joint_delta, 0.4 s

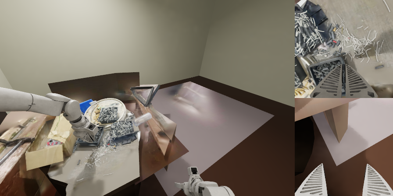R joints -67 0 -1 -101 1 -55 0, 432 -216 -152, 50 2 -87, 1 -100 -2, 119. L joints -55 58 140 -86 -10 5 -39, 581 389 78, 26 0 -97, -92 32 -25, 7. Base. Camera 40 23 698, 87 1 -49, 1 -100 0

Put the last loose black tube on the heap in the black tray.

L525489467611397569543499 B500500500
